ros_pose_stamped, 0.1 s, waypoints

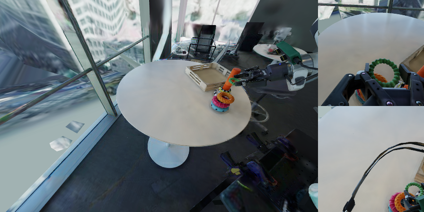R 503 -51 176, 65 57 -50, 66 -75 1, 63. Camera 279 510 466, 60 -34 -72, -47 -88 2
pose: {position: {x: 0.5026, y: -0.0509, z: 0.1759}, orientation: {x: -0.809, y: -0.308, z: -0.469, w: 0.173}}
gripper: {position: 0.0634}

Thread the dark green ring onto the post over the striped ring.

pose: {position: {x: 0.4916, y: -0.0592, z: 0.2125}, orientation: {x: -0.811, y: -0.303, z: -0.470, w: 0.173}}
gripper: {position: 0.0496}
